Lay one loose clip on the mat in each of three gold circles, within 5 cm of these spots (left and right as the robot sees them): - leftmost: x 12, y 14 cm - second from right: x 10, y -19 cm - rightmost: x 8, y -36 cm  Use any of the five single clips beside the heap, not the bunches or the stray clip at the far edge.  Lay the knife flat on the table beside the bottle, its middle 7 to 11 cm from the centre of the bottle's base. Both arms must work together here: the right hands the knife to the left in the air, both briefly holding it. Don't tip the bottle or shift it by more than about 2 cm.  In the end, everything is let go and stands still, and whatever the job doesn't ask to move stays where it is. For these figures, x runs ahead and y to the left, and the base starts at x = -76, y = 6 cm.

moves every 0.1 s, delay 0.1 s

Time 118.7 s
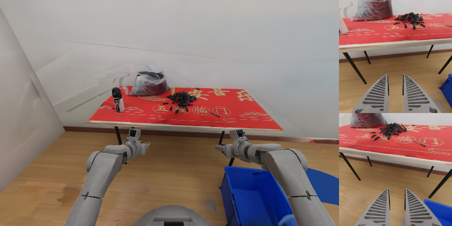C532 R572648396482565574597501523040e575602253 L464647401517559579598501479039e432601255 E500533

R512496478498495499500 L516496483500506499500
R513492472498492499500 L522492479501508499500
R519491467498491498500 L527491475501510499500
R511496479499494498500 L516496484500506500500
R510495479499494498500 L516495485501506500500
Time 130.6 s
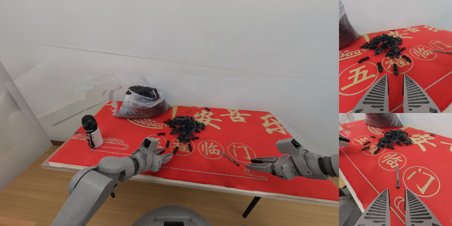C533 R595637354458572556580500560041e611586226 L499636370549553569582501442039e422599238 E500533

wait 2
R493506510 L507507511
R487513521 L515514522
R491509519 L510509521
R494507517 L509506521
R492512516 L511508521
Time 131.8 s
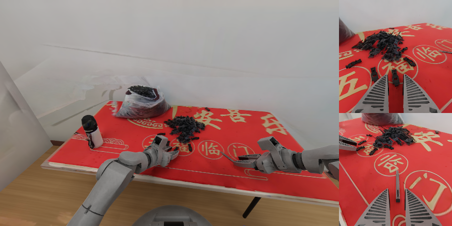C533 R587646365458572555580501560041e609590236 L509645382549554569581501442039e428601251 E500533

R498505506 L503501509
R498504505 L503501507
R498504504 L503501506
R498504504 L503501506
R498504503 L502501506
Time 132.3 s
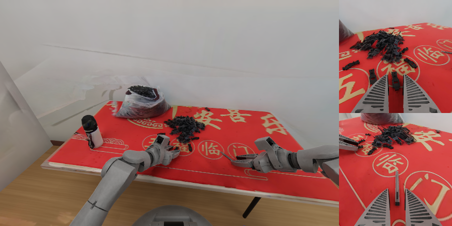C533 R586648367458572555580501560041e609590237 L510646384549554569581500442039e430601253 E500533

R499503502 L501500504501499500462
R499503501 L501499503501499500462
R500503501 L501499502500499500481
R500502501 L500500501500500500485
L500500501500500500485
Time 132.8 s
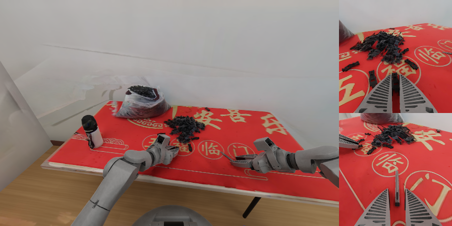C533 R586650367458572555580501560041e608591238 L511646386549553569582501442017e430602254 E500533

L500500501500500500485
R499501501501500499460
R499501501501500499460
R499501500501500500478
R500501499500500500495
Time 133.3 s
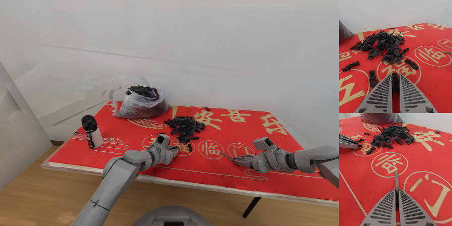C533 R585650368459572556580499560006e608591237 L511646386549553569582501442017e430602254 E500533

R501501499500500500495
R501501499500500500495
hold
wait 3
R502491498 L496485499
R503481497 L493469497
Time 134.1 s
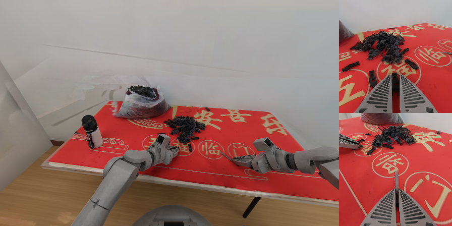C533 R586649368459571556580499560006e608591237 L511646386549553569581501442017e429601254 E500533

R498475496500499499495 L482471504500503500490
R493474496501497499495 L473481510500506500490
R492474496501497500495 L467486514500506501490
R487477497502496499495 L468493515500507501490
R482479497503494498495 L467498518500507501490
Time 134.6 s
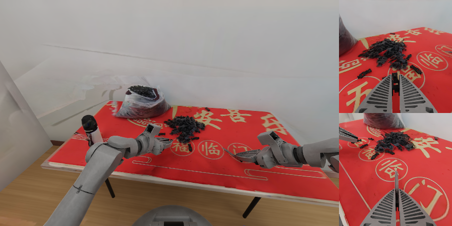C533 R585638366459572556579497562006e611588237 L501634389554553565577500436017e421597259 E500533

R480479497503493498495 L465501520501507501490
R487486498502496499495 L476500513501504501490
R482489499503495499495 L476502513500504501490
R475489499504493498495 L473505515500506500490
R474489499504492497495 L469505518501505501490
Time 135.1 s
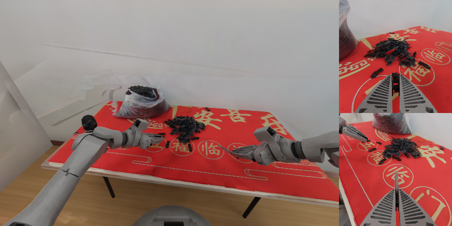C533 R577631365456571555573492568006e613587237 L488635396561553559570499428017e412590266 E500533

R472490500505491496495 L477514513501504501490
R465489501506489495495 L484523510500503501490
R476491502504492497495 L491517504
R477489503505493497495 L494511502
R469489502506490496495 L497514500
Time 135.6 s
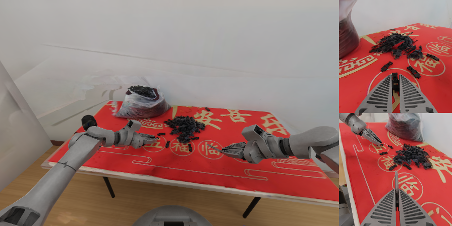C533 R564628364453570553562483577006e614586238 L480642401564553556566500425017e409586271 E500533

R462487501507488495495 L498512500500500500521
R463486503507488495495 L500505500500500500521
R462486503507488495495 L501501500500500500518
R463485503507488495495
R463484503508488495495 L494489492502501500500
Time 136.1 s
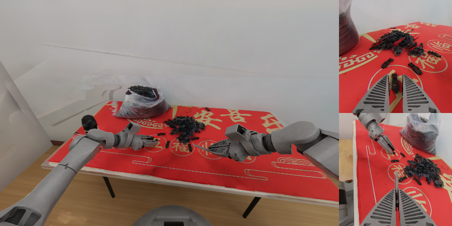C533 R546625363448569550544472585006e616584243 L480646401564553556566500425035e409586270 E500533

R465484504508489495495 L488477485503502501500
R478488504505493497495 L490485486
R482488504505494498495 L491489482504504501500
R477490502505493497495 L488483476507506501500
R474489502505492497495 L487481473509507502500
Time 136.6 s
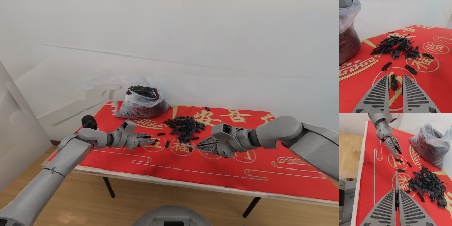C533 R533621363445569548529463588006e618583250 L476637396566550557562506422035e405585264 E500533

R475487504505492497495 L489482470509508503508
R474487503506491497495 L490482469510509503508
R477487503505492497495 L492486473509508502505
R475488502505492497495 L492486472509508502500
R473487503506492496495 L491482470510508502500
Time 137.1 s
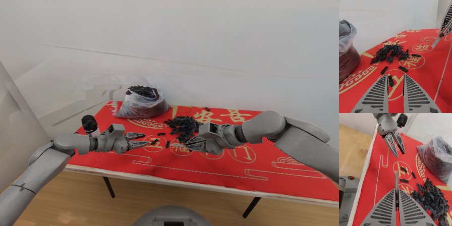C533 R520618363442569544515456588006e617581259 L470626384571542556552522417041e398581251 E500533

R477488503505493497495 L492485473509508502500
R476486504505493497495 L493485473509508502500
R473487503505491497495 L490482472510508502500
R476485504505492498495 L492485474509507502500
R476486504506492498495 L492485473509508502500
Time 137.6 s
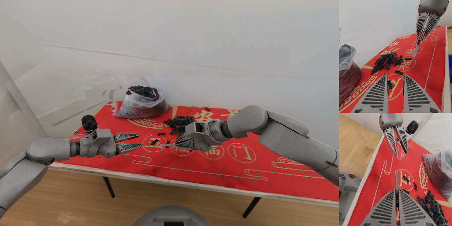C533 R509616363441570541500449586006e615581270 L466616371577535553540539417042e395578241 E500533

R472488502506492497495 L490482471510509502500
R475488502505493498495 L491485475509507502500e490484489
R478487503504494498495 L495487478508506502500e489483492
R479491501504493498495 L496488480508507502500
R481490502504494498495 L498488483507506502500
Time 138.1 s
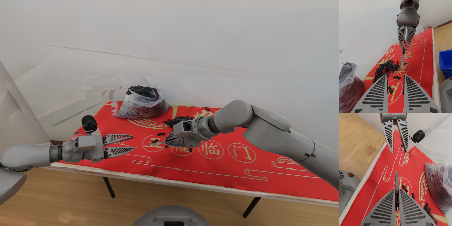C533 R498613363440570539487444582006e610581278 L462608359583529548528554420042e392573235 E500533

R487492501502496499495 L498492489505504501500
R490492501502497500495 L505497495502502501500e493489503
R491495501502497499495 L509500501501501500500e492489506
R491497499502497499495 L510501501
R492495500 L507500502501501501500
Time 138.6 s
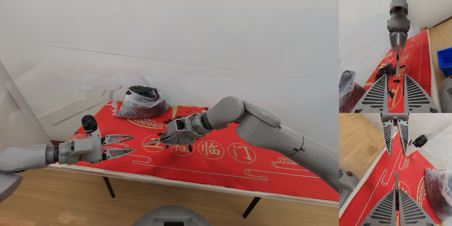C533 R492611363439570538482442579006e608580283 L464606356585527546523559423042e390570235 E500533

R493496500501498500495 L505499503
R494497500e500495507 L506500502
R494497500501498499495e501494507 L506501502501501500500
R496496500 L505500502
R496496500501498500495 L504499503e498497504
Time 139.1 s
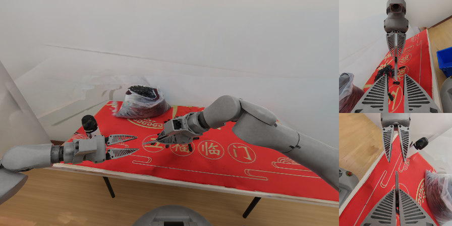C533 R490610363439570537479441578006e607579286 L467606357585527545522560423042e390570236 E500533

R497498499 L503499502
R497499499
R498499499
R498498499
R498498498
R498498498
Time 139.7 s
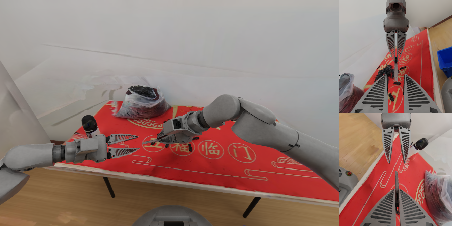C533 R490610363439570537478440577006e607579286 L467606358585527545522560423042e390570237 E500533

R498498499
R498499499
hold
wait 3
L508503504
L514505507
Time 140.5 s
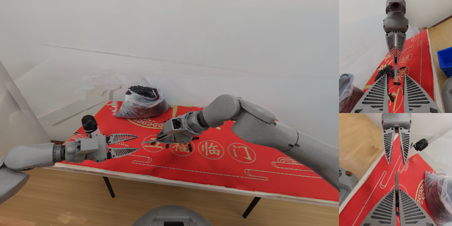C533 R489609363438570537478440577006e607579286 L468606357585526545522560423042e390570237 E500533

L513504509
L509502508
L508502507
L507502506
L506502505
